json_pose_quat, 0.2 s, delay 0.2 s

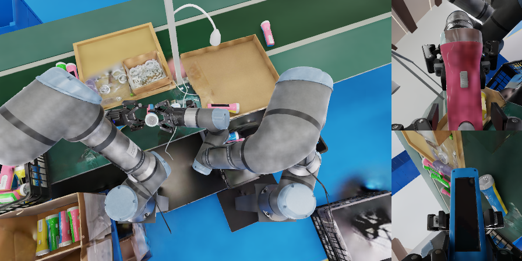R 345 225 198, 21 92 -34, -69 -11 -72, 43. L 368 248 173, 10 -99 7, -65 -12 -75, 64. Camera -7 39 954, 35 1 -94, -1 -100 -1
{"right": {"position": [0.345, 0.225, 0.198], "rotation": [0.559, -0.732, 0.365, 0.137], "gripper": 0.043}, "left": {"position": [0.368, 0.248, 0.173], "rotation": [0.221, 0.273, -0.626, 0.697], "gripper": 0.064}}

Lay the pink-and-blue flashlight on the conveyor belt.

{"right": {"gripper": 0.003}, "left": {"position": [0.309, 0.375, 0.144], "rotation": [0.009, 0.192, -0.777, 0.599]}}
